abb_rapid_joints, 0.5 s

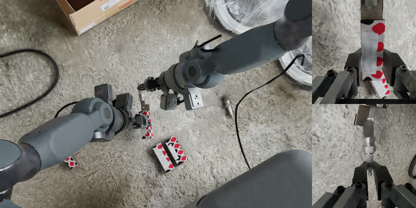R joints -3 63 -97 75 -33 -6 -3, 421 -19 56, 30 51 -81, 15 81 56, 10. L joints -3 -67 101 -74 -126 24 -4, 318 23 51, -16 -39 -91, -33 -84 42, 27. Camera 140 84 1476, 15 -8 -99, -48 -88 0
T_ROB_R: MoveAbsJ [-3.4,63.1,-96.8,75.1,-33.4,-6.1,-2.6], vmax, fine, tool0;
T_ROB_R: g_MoveTo 9.6;
T_ROB_L: MoveAbsJ [-2.9,-67.1,101.2,-74.4,-126.4,24.0,-4.3], vmax, fine, tool0;
T_ROB_L: g_MoveTo 27.4;

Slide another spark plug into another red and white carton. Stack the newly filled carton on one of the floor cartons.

T_ROB_R: MoveAbsJ [-3.9,63.0,-95.2,73.1,-29.3,-1.5,-2.8], vmax, fine, tool0;
T_ROB_R: g_MoveTo 0.0;
T_ROB_L: g_MoveTo 22.6;
